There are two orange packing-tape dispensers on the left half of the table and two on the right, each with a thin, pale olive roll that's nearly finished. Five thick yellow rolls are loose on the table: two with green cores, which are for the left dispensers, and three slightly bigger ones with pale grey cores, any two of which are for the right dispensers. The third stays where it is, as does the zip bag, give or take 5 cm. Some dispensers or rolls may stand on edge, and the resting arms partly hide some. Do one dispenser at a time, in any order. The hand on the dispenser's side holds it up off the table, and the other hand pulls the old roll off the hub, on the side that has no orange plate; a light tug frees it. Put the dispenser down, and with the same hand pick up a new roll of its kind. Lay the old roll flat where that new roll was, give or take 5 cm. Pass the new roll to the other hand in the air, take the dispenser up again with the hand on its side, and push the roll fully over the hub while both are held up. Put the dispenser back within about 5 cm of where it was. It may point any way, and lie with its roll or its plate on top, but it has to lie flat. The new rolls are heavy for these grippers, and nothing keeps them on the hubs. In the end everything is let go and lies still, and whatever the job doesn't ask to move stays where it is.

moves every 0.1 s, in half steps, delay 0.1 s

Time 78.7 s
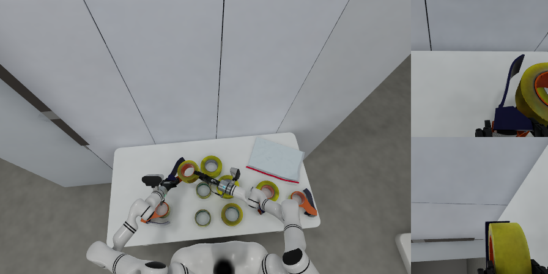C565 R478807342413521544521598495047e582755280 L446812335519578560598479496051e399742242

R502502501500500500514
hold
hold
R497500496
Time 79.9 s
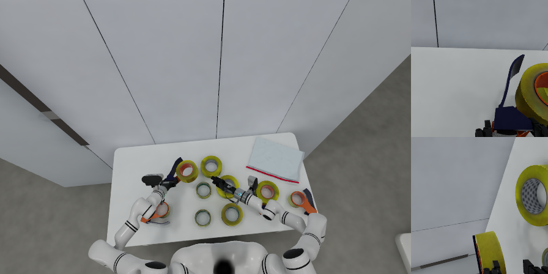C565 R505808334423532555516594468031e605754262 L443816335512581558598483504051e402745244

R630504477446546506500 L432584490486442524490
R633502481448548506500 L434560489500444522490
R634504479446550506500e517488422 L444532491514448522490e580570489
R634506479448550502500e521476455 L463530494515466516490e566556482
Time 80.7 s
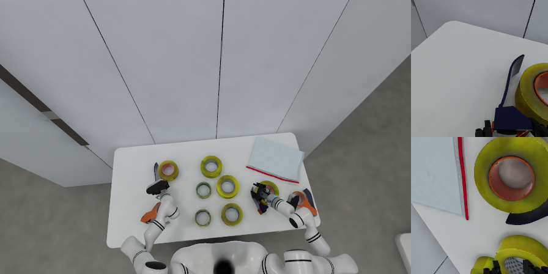C565 R560814324464576554463541417031e617751233 L424836334464576554583499556051e423764246

R629516479452552493500e528460553 L497508496
R634520479453554491500 L498500499499500502514
R636522480452556489500 L498500499499500502509
R630522477451556490500 L498500499499500502506
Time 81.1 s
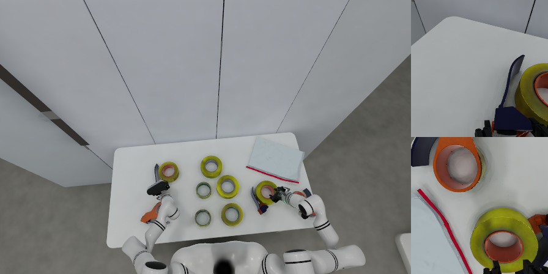C565 R587818318486593533432514428031e621744243 L423838334464576554583500556055e424764246

R629520479453556491500 L499504493
R603516483464546492500 L500504496
R577512488474534494500 L500504496
R537508491486518498500
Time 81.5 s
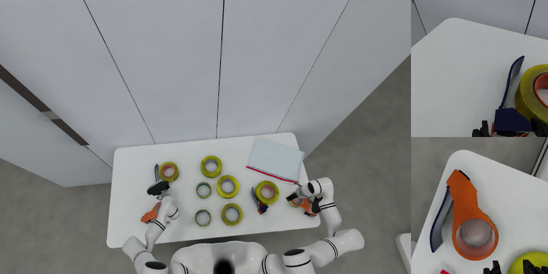C565 R610822314498600506411501455031e621739256 L423838334464576554583500556059e424764246

R514502498496506498500
hold
hold
R506526492 L510480485
R510554485 L519458469
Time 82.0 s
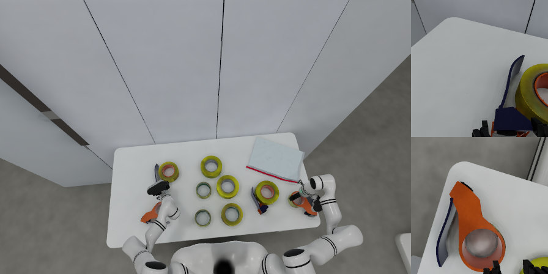C565 R613824313499600503409501459031e620739259 L424838333464576553583500556059e424764245

R505562480497502501500 L538436471500504491500
R503556488 L547426476500506482500
R502548496 L562416494498512466500
R499542497 L574412506495516454500
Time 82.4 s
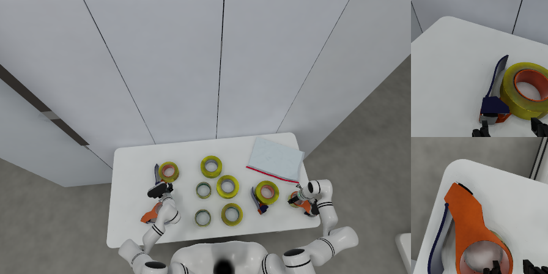C565 R614835311499600502409500459031e618743257 L434826327475581553585492553059e420763243

R498524499 L576406516497518450500e465472512
R498508499 L580408518497520450500e473474514
R502500501502500501469 L584418513496518447471
R500500500502500501469 L587424512494518446471
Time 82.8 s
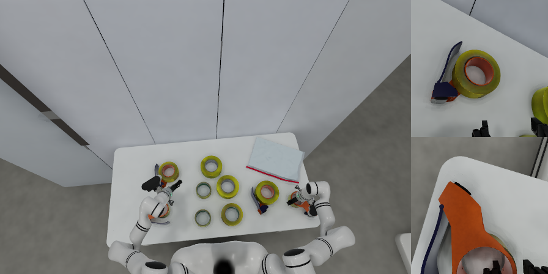C565 R614839311499600502408500460024e617745258 L452809328515586549583462541053e414757245

R500500500500502500483 L585436507494518446483
R501500503500502500491 L584444509494518448500
R502500501500500500491 L564460506493512459500
R500500500500500500491 L548468507497508470500
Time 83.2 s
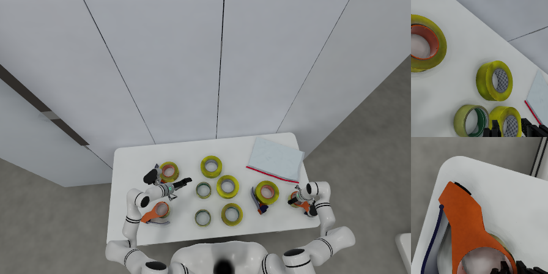C565 R614839311499600502408500460010e617745257 L471796328553575540568435533030e412755248

L525484503499504484500
L507496503
R498468499 L508476511491498487500
R496436498 L515454516482496474500
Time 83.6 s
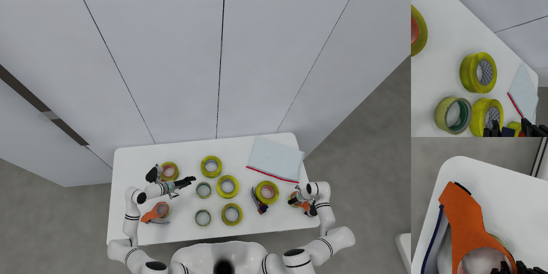C565 R614838311498600502408499460010e617744257 L476793329562569536561428534030e414755250

R469416496497504512491 L523434522478496463500
R437412488491510524491 L531426519475496455500
R416408487490514531491 L547440503490508460500
R408408483488516534491e498494514 L561458483506520468500
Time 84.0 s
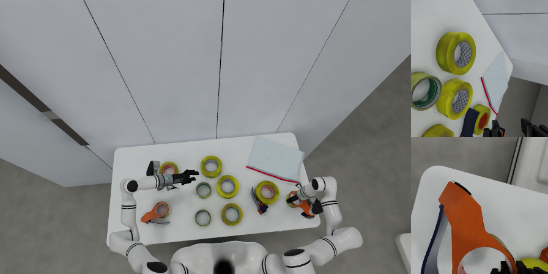C565 R604822308486599498407486466010e620739258 L482780331580554527539420545030e415752258

R404410483487516538491e492500516 L574446466504524458500
R398412487487518538491 L573424464498524448500
R397412493486518540491 L564414462494522446500
R397412498486516544491 L556410460494522448500
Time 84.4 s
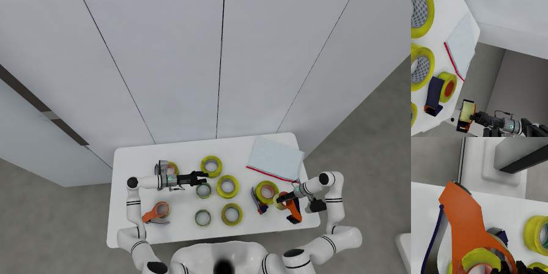C565 R583803305459591492411458482010e619738261 L496767324596525513518410539030e422754261

R395412506484516548491 L540430468497518459500
R395414512483516550491 L528450478498512471500
R395414521482518551491 L516474490498506486500
R395414526481518555491 L506490496
